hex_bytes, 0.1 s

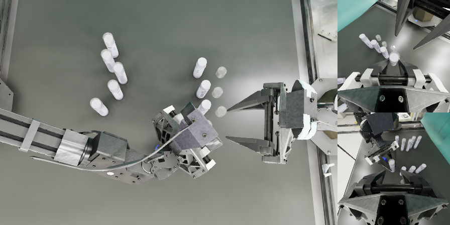R 155 524 90, -85 52 8, 9 -1 100, 49. L 96 587 88, 61 65 45, 59 1 -81, 22. Camera 677, 4 98 21, 100 -4 0

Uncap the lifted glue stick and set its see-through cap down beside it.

8008008008008008001D4800800800800800800CB2
